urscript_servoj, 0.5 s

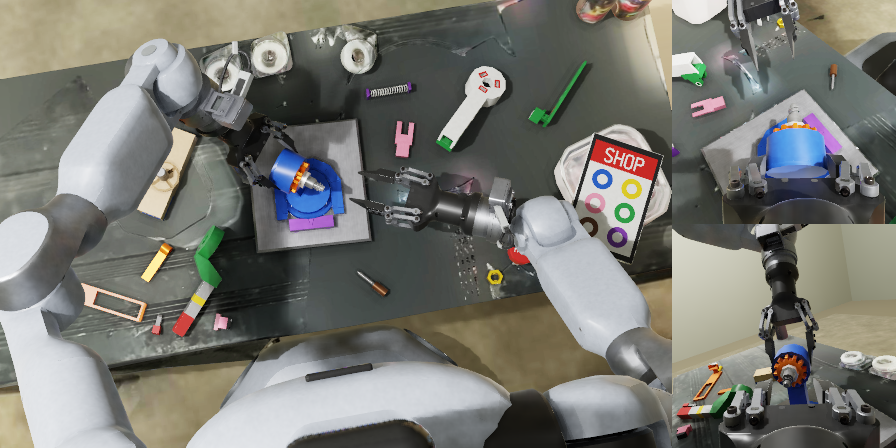R joints -63 58 1 65 34 22 -56, 385 -88 152, 43 88 -18, 86 -46 -22, 47. L joints 8 -71 51 -45 -5 -21 69, 442 25 122, -35 -45 -82, -80 61 0, 64. Camera 118 1 1500, 16 -3 -99, -18 -98 0
servoj([-1.0908, 1.0096, 0.0146, 1.1307, 0.6020, 0.3790, -0.9688]) # right
rq_move(121) # right
servoj([0.1321, -1.2349, 0.8930, -0.7917, -0.0956, -0.3675, 1.2051]) # left
rq_move(73) # left

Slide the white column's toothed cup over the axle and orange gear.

servoj([-0.9006, 0.8720, -0.0527, 1.1584, 0.4074, 0.2884, -1.0587]) # right
rq_move(117) # right
rq_move(192) # left
